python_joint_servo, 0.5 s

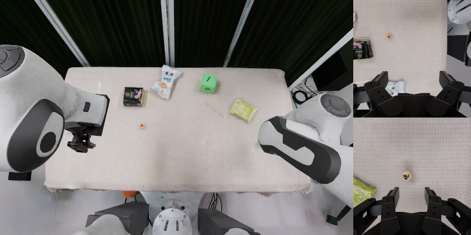R joints -4 -3 -10 -152 -2 150 30, 408 -355 124, 0 -1 -100, -100 -3 0, 44. L joints -1 -41 1 -154 1 113 45, 330 253 317, 1 0 -100, -100 0 -1, 85. Camera 192 1 853, 35 3 -94, 9 -100 0
right.servo_j([-0.073, -0.047, -0.177, -2.657, -0.027, 2.611, 0.527])
right.gripper.move(0.044)
left.servo_j([-0.017, -0.717, 0.020, -2.684, 0.018, 1.975, 0.778])
left.gripper.move(0.085)

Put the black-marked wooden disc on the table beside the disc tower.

right.servo_j([-0.082, 0.046, -0.182, -2.630, 0.026, 2.678, 0.459])
